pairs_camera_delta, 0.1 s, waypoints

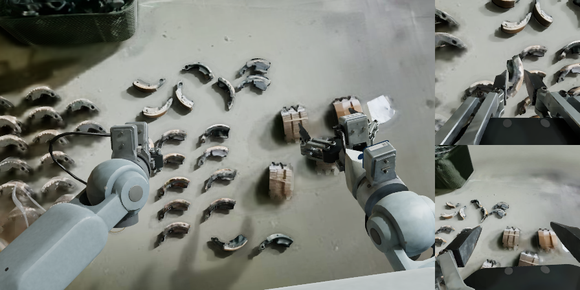R 202 -54 1027, -24 -58 78, 96 -28 9, 101. L -148 11 1148, 3 -20 98, 100 -4 -4, 25. Camera 1194, 0 -27 -96

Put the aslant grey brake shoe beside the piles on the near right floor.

L: position x=+22 y=+19 z=-5 rotation rx=-0.1 ry=+1.9 rz=+4.7 grip=-25
